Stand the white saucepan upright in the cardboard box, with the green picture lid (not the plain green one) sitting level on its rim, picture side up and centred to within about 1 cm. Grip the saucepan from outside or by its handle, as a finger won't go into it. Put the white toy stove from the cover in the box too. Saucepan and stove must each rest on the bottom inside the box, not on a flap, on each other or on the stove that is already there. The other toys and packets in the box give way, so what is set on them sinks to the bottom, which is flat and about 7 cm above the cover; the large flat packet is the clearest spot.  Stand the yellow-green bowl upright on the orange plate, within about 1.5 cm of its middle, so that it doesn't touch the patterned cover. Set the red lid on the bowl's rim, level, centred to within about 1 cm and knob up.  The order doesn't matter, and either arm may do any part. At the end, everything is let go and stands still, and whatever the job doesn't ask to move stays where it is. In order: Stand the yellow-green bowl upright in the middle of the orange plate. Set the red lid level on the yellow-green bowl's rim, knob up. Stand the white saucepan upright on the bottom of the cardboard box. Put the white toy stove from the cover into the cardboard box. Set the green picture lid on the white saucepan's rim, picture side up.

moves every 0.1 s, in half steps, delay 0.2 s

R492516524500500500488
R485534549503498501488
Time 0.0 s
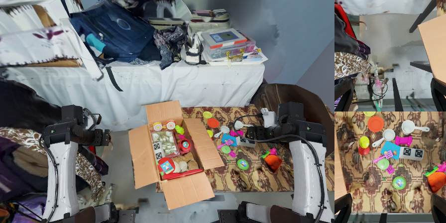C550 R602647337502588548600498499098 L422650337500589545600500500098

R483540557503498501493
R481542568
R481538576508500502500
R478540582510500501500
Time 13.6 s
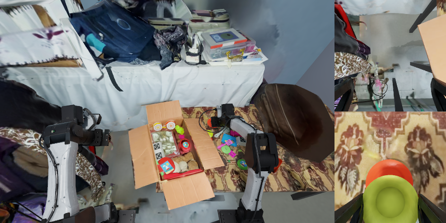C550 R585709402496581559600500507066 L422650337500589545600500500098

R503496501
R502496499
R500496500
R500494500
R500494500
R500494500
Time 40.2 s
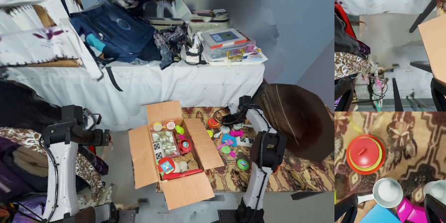C550 R602702396486592538596503527084 L422650337500589545600500500098

R536446449515452504500
R531452453515452504500
R521456457513454505500
R511466481515464504500
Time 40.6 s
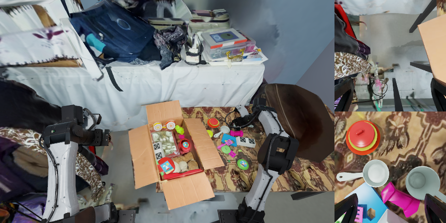C550 R613698389477589539589503546084 L422650337500589545600500500098

R501474502512474504500
R496488512509482503500
R496498515508486504500
R495506511503490505500
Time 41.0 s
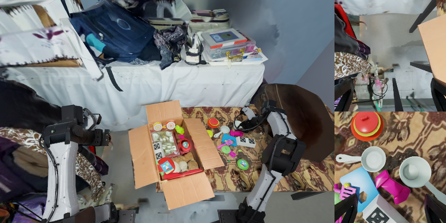C550 R619696385471588539582502557084 L422650337500589545600500500098

R495504511503492505500
R499498513505494504500
R501496512506494506500
R503496512506494506500
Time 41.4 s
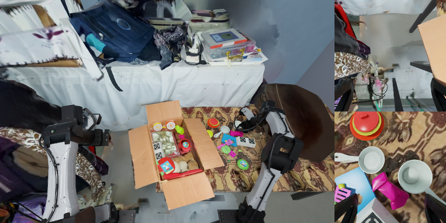C550 R619699387469587537579502562084 L422650337500589545600500500098

R499492510506496506500
R496488508505496504500
R492484506505496504500
R492484506505498504500
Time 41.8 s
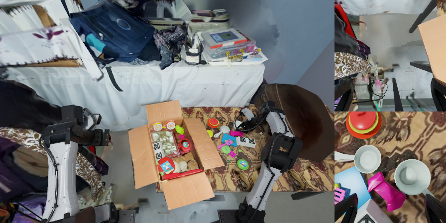C550 R620701388468587537578502563084 L422650337500589545600500500098

R492484506505498504500
R492484506503498505500
R492484506503498505500
R492484506503498505500
R491486504503498505500
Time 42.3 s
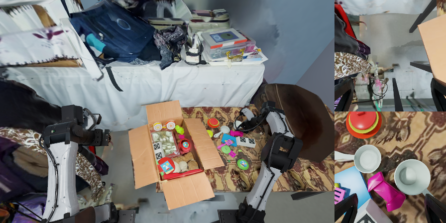C550 R620701388468587537578501563084 L422650337500589545600500500098

R489488502503498505500
R489488502503498505500
R489488502503498505500
R489488502503498505500
R491488501503498505500
R491488501
R494488502
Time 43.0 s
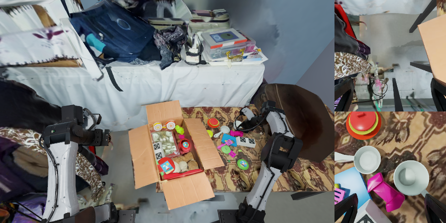C550 R620700388468587538578501563084 L422650337500589545600500500098

R496490501
R496490501
R496490501
R496490501
R496490501
R496490501
R496490501
R496490501
R498492501
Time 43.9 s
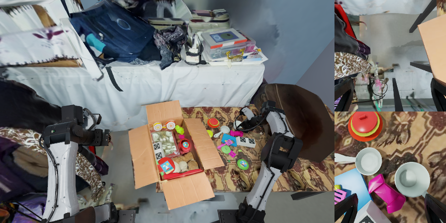C550 R620700389467586538577502563084 L422650337500589545600500500098

R498492501
R503510515
R506528530
R508542540
R510550539
R509542535
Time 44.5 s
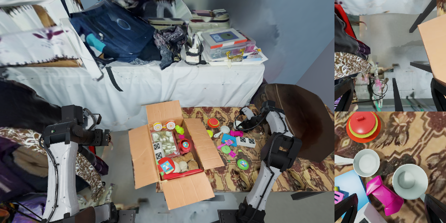C550 R620700390466586539577502563084 L422650337500589545600500500098

R505520525
R504512524
R501510523
R501514523
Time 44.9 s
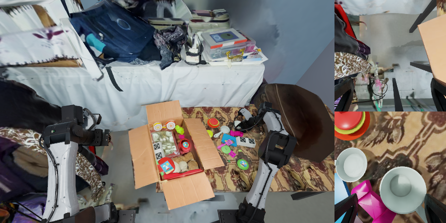C550 R622708394466586538577503563084 L422650337500589545600500500098

R499520520
R498520518
R498518518
R498518518
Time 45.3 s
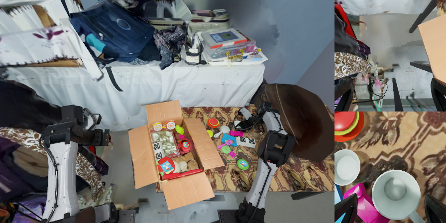C550 R623710397466586539577502563084 L422650337500589545600500500098

R496512515
R495508513
R494506509
R494504509
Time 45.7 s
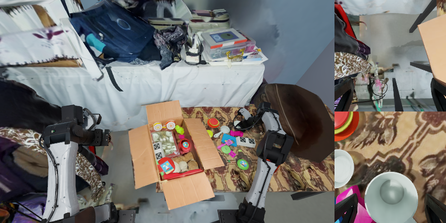C550 R623712398466586538577502563084 L422650337500589545600500500098

R494504509
R494504509
R493504507
R493506507
R493506507
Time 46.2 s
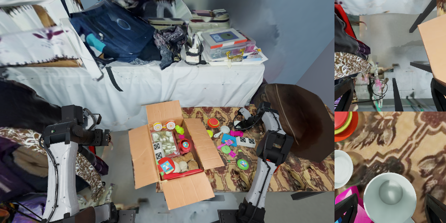C550 R624712398466586539577502563084 L422650337500589545600500500098

R493506507
R493506507
R492506506
R492506506
R492506506
R492506506
R492506506
R492506506
R494506506
R498504504
hold
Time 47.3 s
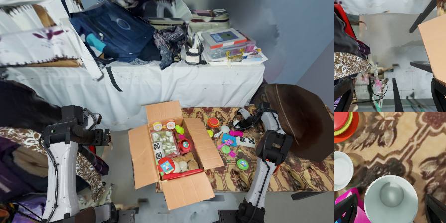C550 R623712399466586539577502564084 L422650337500589545600500500098

R504498502
R504496502
R503496501
R503498501
hold
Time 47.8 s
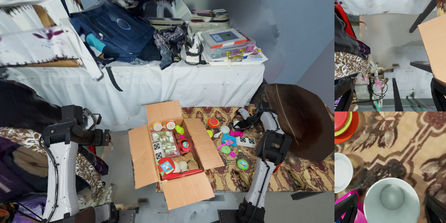C550 R622713399466586538577502564084 L422650337500589545600500500098

hold
R504498499500500500469
R503498498500500500469
R502498499500500500483
R502500499500500500494
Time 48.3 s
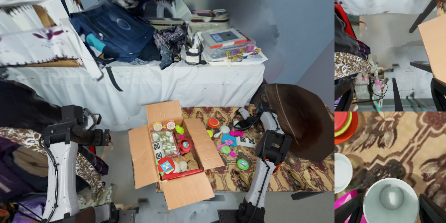C550 R622713399466586539577502564070 L422650337500589545600500500098

R503500498500500500494
R503500498500500500494
R503462501503500498460
R504426502509500496490
R492386498513502494490
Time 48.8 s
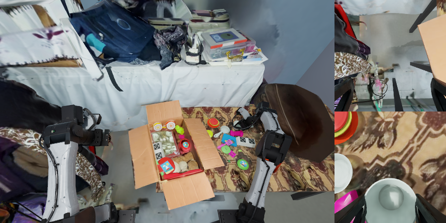C550 R622712400466586539577502564060 L422650337500589545600500500098

R477358491513504494490
R444346475510506493490
R452370479509506492490
R435384469503510493490
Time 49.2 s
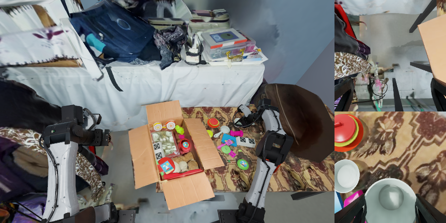C550 R621703400467585541578500563060 L422650337500589545600500500098

R428406457494514494490
R417416445488518496490
R405406441489518495490
R405398441491520494490
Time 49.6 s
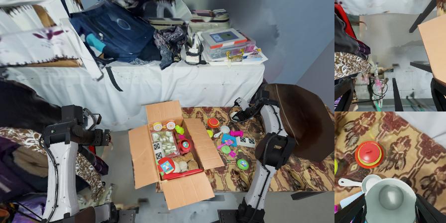C550 R610688398469584545578496562060 L422650337500589545600500500098

R418412442494520494490
R431432445494520494490
R444448449494520494490
R472464461496516493490
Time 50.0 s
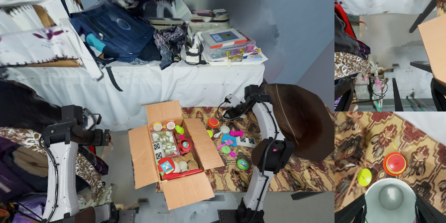C550 R589674391471586541581499559060 L422650337500589545600500500098

R467468462498514494490
R459470460501512494490
R441464455504510495490
R457460469508508494490
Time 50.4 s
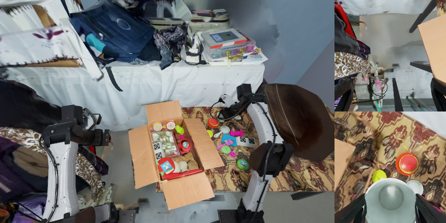C550 R580672386473588538583502555060 L422650337500589545600500500098

R458460473511508495490
R458466473509510496490
R447472468508510494490
R460470476509508496490
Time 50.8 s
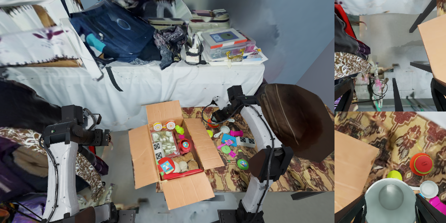C550 R569670381473589537583502555060 L422650337500589545600500500098

R460468476511508495490
R460468476512510497490
R448470470511510495490
R458468477512508497490
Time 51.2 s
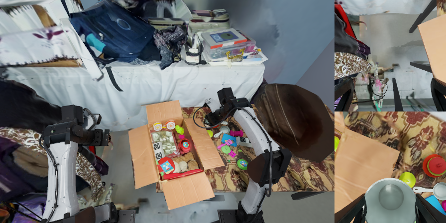C550 R558670376474589536583502555060 L422650337500589545600500500098

R459466479512510497490
R461468478511512498490
R449470471511512498490
R461470478512508499490
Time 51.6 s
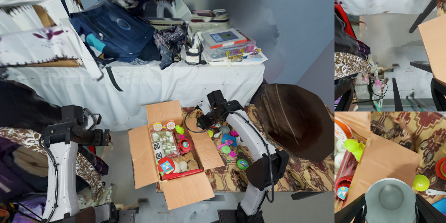C550 R547669372474590536583502555060 L422650337500589545600500500098

R461468478512510499490
R461466478513512498490
R450466476513512498490
R461466481513508498490
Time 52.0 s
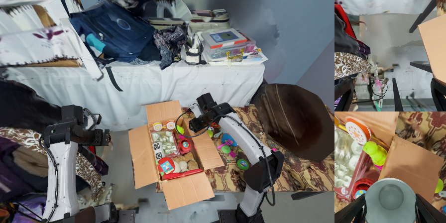C550 R537670367474590536583502555060 L422650337500589545600500500098

R459466486513510501490
R457468490513512501490
R446474488512512499490
R457482490511508498490
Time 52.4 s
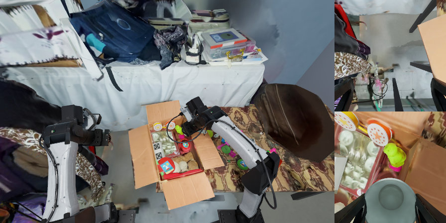C550 R526669362474590536583502555060 L422650337500589545600500500098

R466514499508516497504
R473536511508524497500
R468548514509528499500
R474540515509522499500
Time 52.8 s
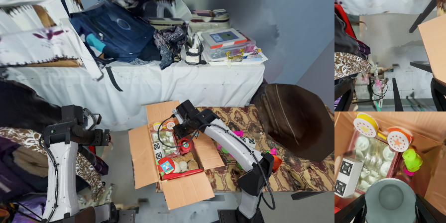C550 R517667358473589538583502556060 L422650337500589545600500500098

R484536523512520499500
R496526529516520502500
R498526530514520500500
R498524526513518501500
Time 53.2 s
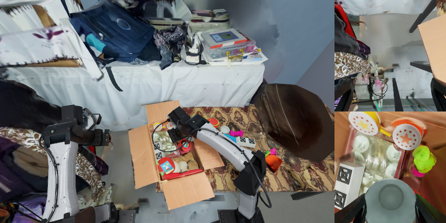C550 R511677357477589539588501548060 L422650337500589545600500500098

R498516526513516501500
R501514523512514499500
R503512522512512499500
R502512521511512498500
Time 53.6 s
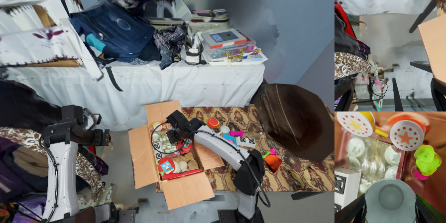C550 R510681358479588542590502543060 L422650337500589545600500500098

R505514518511510498500
R503514519511510498500
R506508516509508496500
R507500517509508496500
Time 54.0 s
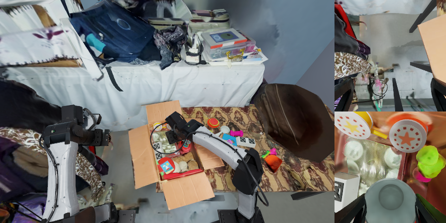C550 R509684359479588543592502540060 L422650337500589545600500500098

R507496514509508496500
R510494515511506498500
R510492515511506498500
R510492515511506498500
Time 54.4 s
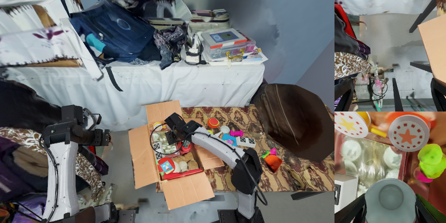C550 R508686360480588543592502539060 L422650337500589545600500500098

R511492512509506496500
R511492512509506496500
R511492512509506496500
R512492511509504496500
R512492511509504496500
R511492512509504496500
R512492511509504496500
R511492512509504496500
R512492511509504496500
R512492511509504496500
R512492511509504496500
R512492511509504496500
R511492512509504496500
R509490510508504497500
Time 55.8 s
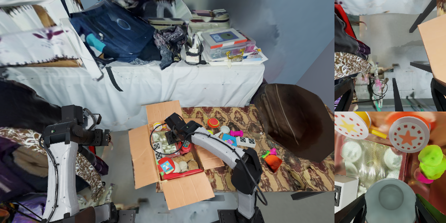C550 R508686360480588544592502538060 L422650337500589545600500500098

R508488509506504498500
R506488506506502498500
R504488507
R504488507
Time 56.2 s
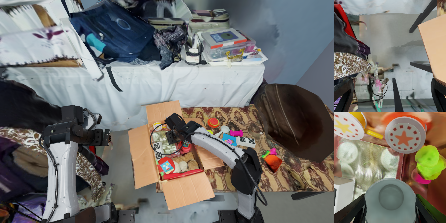C550 R509686361482587545593500537060 L422650337500589545600500500098

R503488505
R503488505
R495502513504496499500
R488516522504492499500
R488516522503492501500
R487526523503490501500
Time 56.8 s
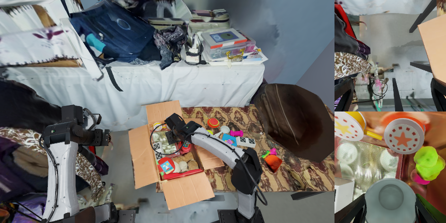C550 R509686361482587546593500537060 L422650337500589545600500500098

R487524523503490501500
R484522523503490501500
R489520519501492502500
R492518517500492500500
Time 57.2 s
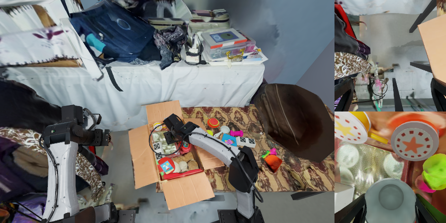C550 R506690363480586546591499541060 L422650337500589545600500500098

R493512519501492502500
R496512519501494502500
R497514521501494502500
R498512518
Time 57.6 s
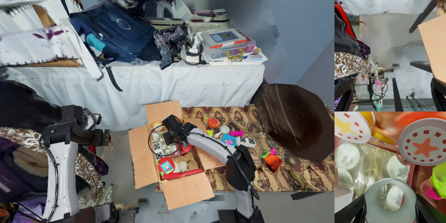C550 R504693364479587545590499544060 L422650337500589545600500500098

R500514514
R502510513
R505508511
R505508511
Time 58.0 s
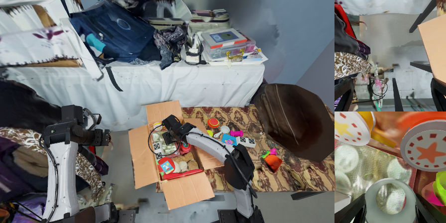C550 R504695365478586545589499546060 L422650337500589545600500500098

R507508510
R507508510
R508508509
R507508507
R508508509
R507508507
R508508509
R508508509
R507508507
R507508507
R507508507
R507508507
R507508507
R506506508
R503506505
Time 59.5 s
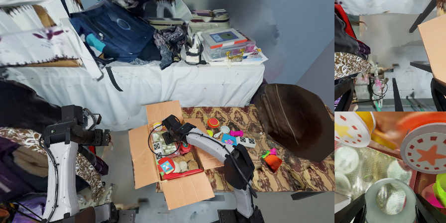C550 R504695366477586546589499546060 L422650337500589545600500500098

R501504502
hold
hold
R500500500500500500518
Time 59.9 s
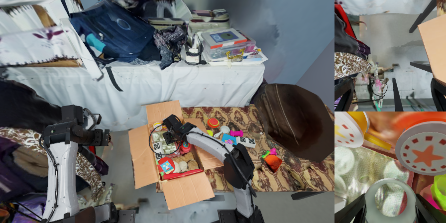C550 R504696367478586545589499546060 L422650337500589545600500500098

R500500500500500500518
R500500500500500500512
hold
hold
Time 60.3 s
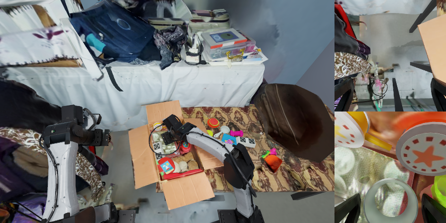C550 R504696367477586545589499546077 L422650337500589545600500500098

hold
R500460500505500504500
R502422499508500509500
R517382486509506510500
R532342476510512515500
R529354478510512515500
R556366462502524513500
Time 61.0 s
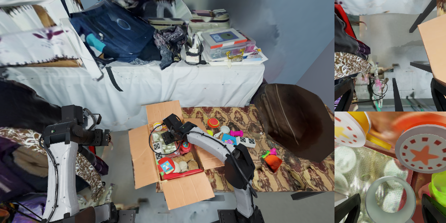C550 R505692366477586545589499546077 L422650337500589545600500500098

R586394445491536508500
R606424443483546504493
R611432454486552505493
R591450470492544503500
